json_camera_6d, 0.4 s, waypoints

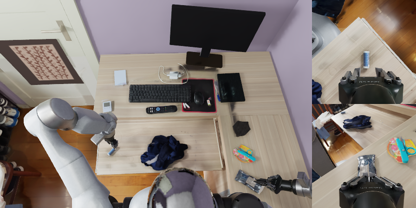R 512 396 1136, -68 11 72, 53 -61 59, 4. L -255 242 1282, -6 52 85, -77 -57 30, 42. Camera 1314, -1 -46 -89
{"right": {"position": [0.512, 0.396, 1.136], "rotation": [-0.504, -0.785, -0.361, 0.529, -0.611, 0.589], "gripper": 0.004}, "left": {"position": [-0.255, 0.242, 1.282], "rotation": [-0.639, 0.636, -0.433, -0.767, -0.570, 0.295], "gripper": 0.042}}

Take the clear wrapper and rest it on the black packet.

{"right": {"position": [0.513, 0.396, 1.136], "rotation": [-0.503, -0.786, -0.360, 0.532, -0.610, 0.588], "gripper": 0.000}, "left": {"position": [-0.254, 0.246, 1.281], "rotation": [-0.641, 0.633, -0.435, -0.766, -0.570, 0.299], "gripper": 0.042}}
